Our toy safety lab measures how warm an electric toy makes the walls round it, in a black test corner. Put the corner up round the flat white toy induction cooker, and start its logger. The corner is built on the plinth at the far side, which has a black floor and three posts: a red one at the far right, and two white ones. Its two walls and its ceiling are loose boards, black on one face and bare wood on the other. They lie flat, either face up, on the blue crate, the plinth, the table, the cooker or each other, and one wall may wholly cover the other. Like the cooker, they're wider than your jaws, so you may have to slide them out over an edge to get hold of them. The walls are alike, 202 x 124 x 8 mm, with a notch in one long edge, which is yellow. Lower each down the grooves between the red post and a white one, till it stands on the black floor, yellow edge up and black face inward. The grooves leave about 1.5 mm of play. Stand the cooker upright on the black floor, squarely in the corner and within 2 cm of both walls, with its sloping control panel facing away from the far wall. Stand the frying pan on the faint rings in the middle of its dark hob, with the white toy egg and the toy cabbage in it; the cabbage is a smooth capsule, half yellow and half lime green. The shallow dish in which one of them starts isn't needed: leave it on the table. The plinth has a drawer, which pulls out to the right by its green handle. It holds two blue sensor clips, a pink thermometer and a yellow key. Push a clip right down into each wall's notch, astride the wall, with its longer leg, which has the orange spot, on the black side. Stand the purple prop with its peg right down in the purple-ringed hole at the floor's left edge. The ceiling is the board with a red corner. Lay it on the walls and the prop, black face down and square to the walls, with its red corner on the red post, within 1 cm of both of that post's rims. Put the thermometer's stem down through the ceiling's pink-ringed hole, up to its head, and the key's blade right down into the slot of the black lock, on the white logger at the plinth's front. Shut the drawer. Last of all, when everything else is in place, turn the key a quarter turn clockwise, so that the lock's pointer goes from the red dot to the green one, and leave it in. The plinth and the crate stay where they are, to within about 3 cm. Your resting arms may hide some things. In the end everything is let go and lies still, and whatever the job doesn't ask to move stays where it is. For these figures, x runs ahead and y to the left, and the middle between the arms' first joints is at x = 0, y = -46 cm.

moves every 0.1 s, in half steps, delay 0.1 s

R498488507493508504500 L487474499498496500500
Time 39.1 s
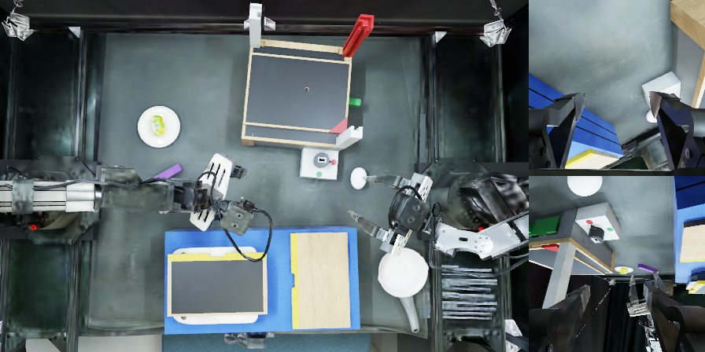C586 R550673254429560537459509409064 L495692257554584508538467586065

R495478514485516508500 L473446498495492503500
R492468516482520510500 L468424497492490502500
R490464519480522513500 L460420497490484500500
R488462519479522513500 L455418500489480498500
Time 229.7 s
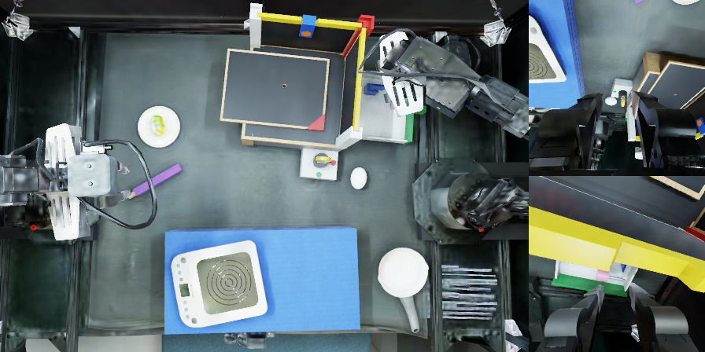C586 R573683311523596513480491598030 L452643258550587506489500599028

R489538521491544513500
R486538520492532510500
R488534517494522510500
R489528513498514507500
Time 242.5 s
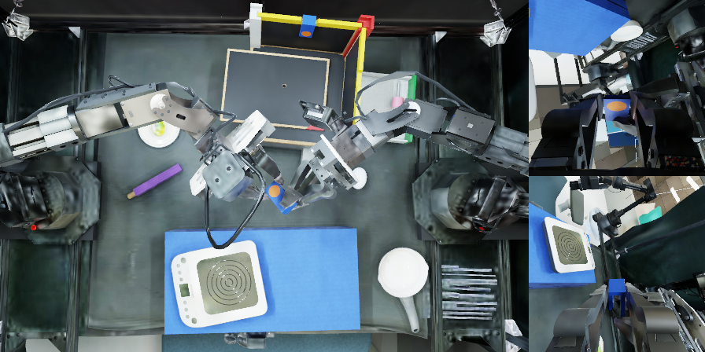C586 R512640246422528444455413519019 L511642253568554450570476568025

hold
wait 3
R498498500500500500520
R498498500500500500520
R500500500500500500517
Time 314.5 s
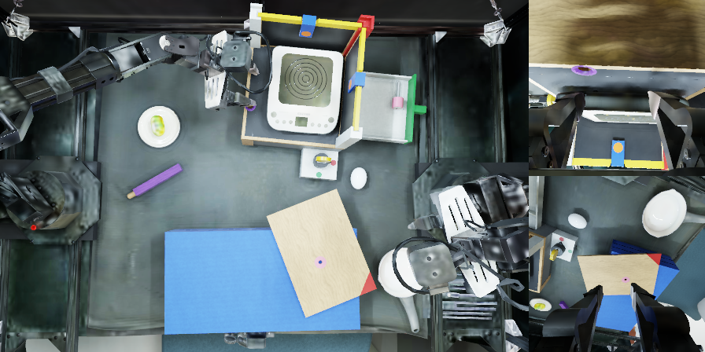C586 R569651234473596492534502406032 L502686311575566491509504600063

R520536464505470497522 L443452452488492511500
R518536465505470497513 L448450445489492513500
R513526476504478499500 L463468457494496510500
R513526476506478499500 L466468453496498509500
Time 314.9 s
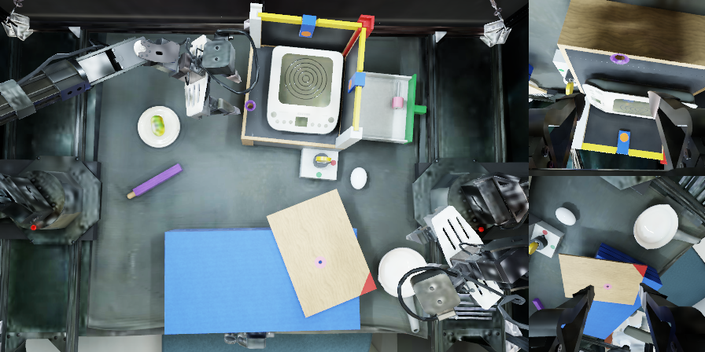C586 R572656228476597490549503413053 L495679305572569490503512599063

R514530474505476497500 L459464448495496512500
R518534465507470496500 L455458439495496514500
R513526476505478497500 L465472457498498509500
R513526476505478497500 L463474457500500508500
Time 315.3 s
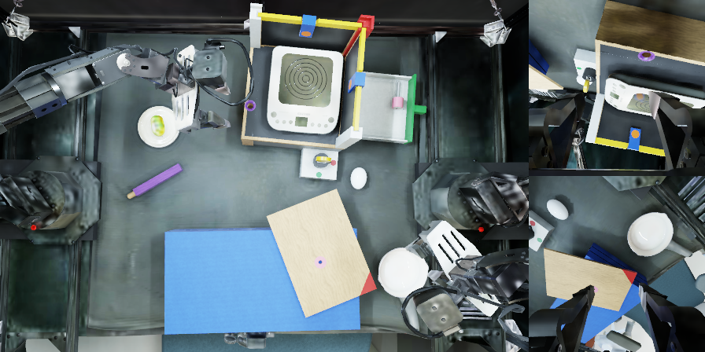C586 R574660222479597489562505422053 L489671295568573489499516599063

R515530476505476497500 L455470451498498511500
R517536469505470497500 L451462442499496513500
R513526476503478497500 L463474457500498508500
R513526478505480497500 L460478460502500510500
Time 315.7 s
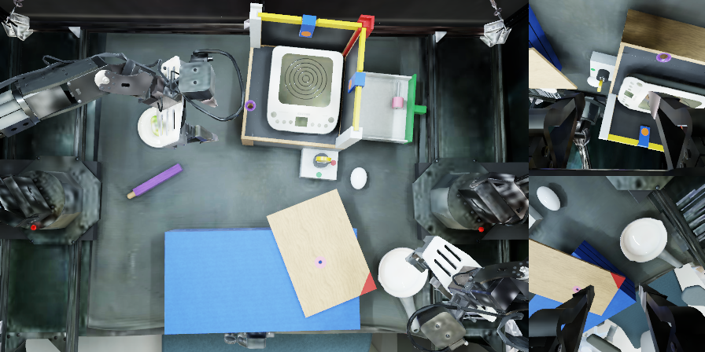C586 R577665218482598489573505432053 L484664287564576489496517598063

R515528476505476497500 L452476456502498510500
R519534469507470496500 L446468447503498512500
R513524478505478497500 L460480462502500510500
R513524478505478497500 L457482465504498509500
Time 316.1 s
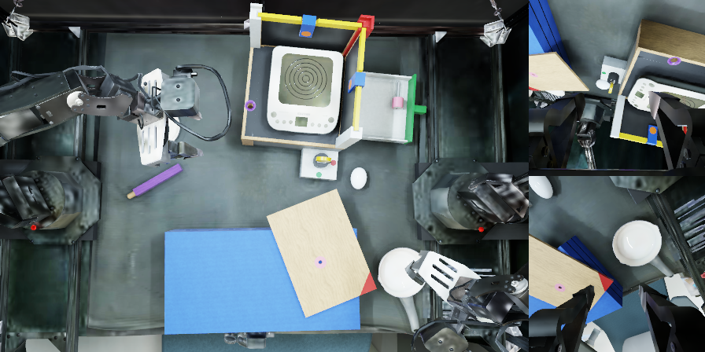C586 R579669213485598489582506442053 L477658279561579491494516598063

R513528476505476497500 L450480463507496511500
R518532471505472497500 L441472450509498510500
R514524480503480497500 L459484465506500509500
R514524480503478497500 L456486469506500509500
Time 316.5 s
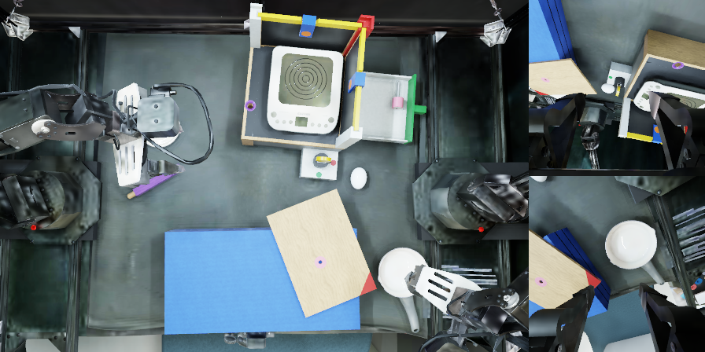C586 R581673209488599490589506455053 L470652271558581494492513599063

R515528476505476497500 L447484467509498510500
R520534471507470496500 L439476459511498510500
R516524480503480497500 L456488471508498508500
R514524482503480497500 L455488476511498510500
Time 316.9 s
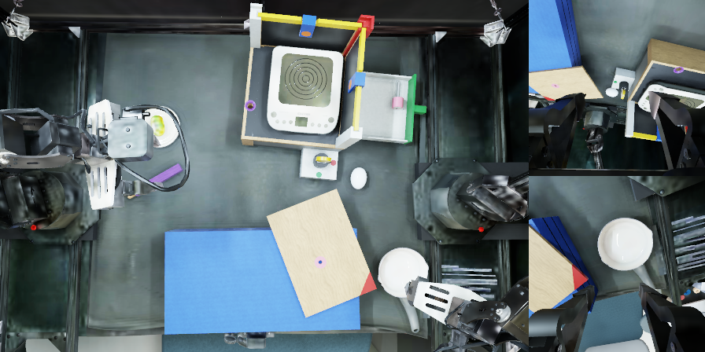C586 R583678204491599491594506468053 L462647264555584498490509599063

R514526480505476497500 L446484474513498511500
R518532473505470497500 L438476463517500510500
R514522480503478497500 L458482479514500505500
R517530475505474497500 L481492496509500504500
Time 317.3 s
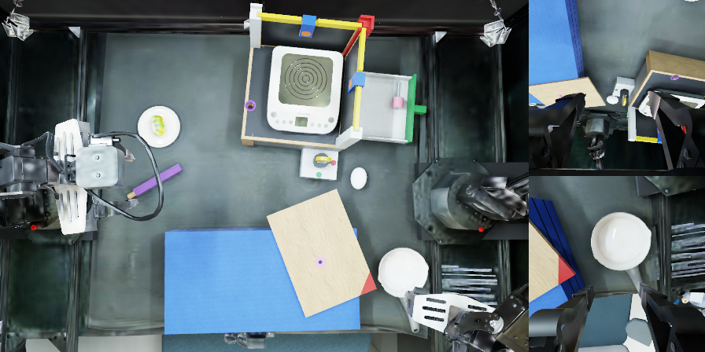C586 R585682200494600493598505482053 L453643258551586503489502599063

R521542468507466494500 L498500509
R526552461507456494500 L502504510
R524550461507458494500 L504504507
R518536473505470497500 L503506505
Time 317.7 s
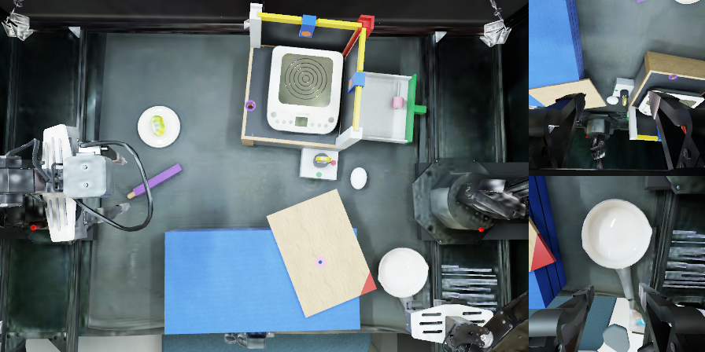C586 R588689195498600496600502503053 L451642257550586505489500599063

R511532479501480498500 L503506505
R508530484500484500500 L503504503
R507528486500488500500 L503502503
R508526492502488500500
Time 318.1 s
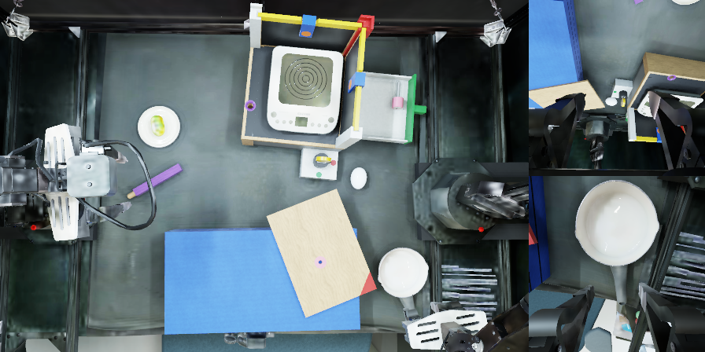C586 R590696191499600498599501515053 L451643258549587506489499599063

R507522496501490498500
R508518498501492498500
R508516498502494500500
R508516498502492500500
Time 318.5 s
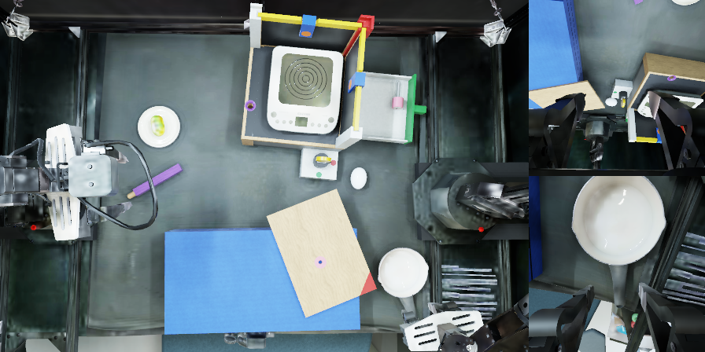C586 R590699189500600499598500520053 L451643258549587506489499599063

R508516498502492500500
R506512501502494500500
R507508502
R503504503
